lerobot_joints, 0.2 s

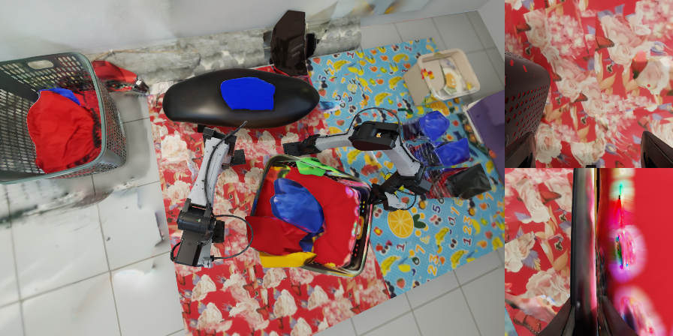R joints -132 109 88 -59 41 67, -342 -433 338, -58 34 -74, 41 91 10, 16. L joints 157 93 102 -82 -13 -12, -323 313 450, -34 -9 -93, 13 98 -14, 69. Camera -214 241 1160, 15 -16 -98, -17 -98 13
{"right_j1.pos": -131.6, "right_j2.pos": 108.6, "right_j3.pos": 88.1, "right_j4.pos": -59.2, "right_j5.pos": 41.1, "right_j6.pos": 66.8, "right_grip.pos": 16, "left_j1.pos": 156.5, "left_j2.pos": 93.0, "left_j3.pos": 102.1, "left_j4.pos": -82.4, "left_j5.pos": -12.8, "left_j6.pos": -12.4, "left_grip.pos": 70}

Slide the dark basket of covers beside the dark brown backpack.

{"right_j1.pos": -129.7, "right_j2.pos": 115.7, "right_j3.pos": 94.6, "right_j4.pos": -62.0, "right_j5.pos": 41.7, "right_j6.pos": 63.7, "right_grip.pos": 0, "left_j1.pos": 156.5, "left_j2.pos": 93.0, "left_j3.pos": 102.1, "left_j4.pos": -82.4, "left_j5.pos": -12.8, "left_j6.pos": -12.4, "left_grip.pos": 70}
